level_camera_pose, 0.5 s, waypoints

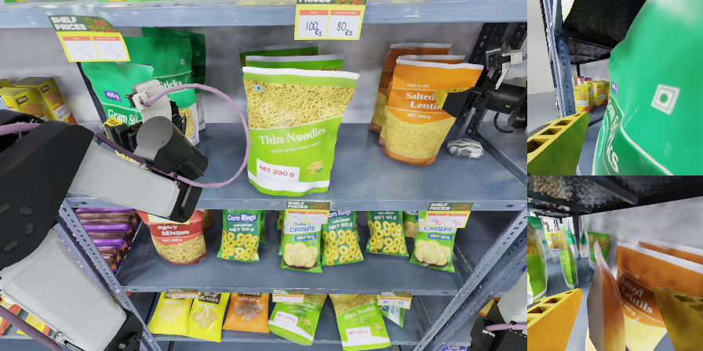R 419 226 619, -76 -2 65, 65 -14 75, 92. L -256 232 494, -72 -22 65, 68 -5 73, 75. Camera 427, -1 62 79, 100 1 0
R605556405424498565565486575092 L436558374428478565568495573075

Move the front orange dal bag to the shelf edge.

R603559405419500559559490580071 L436558374428477565568495573076
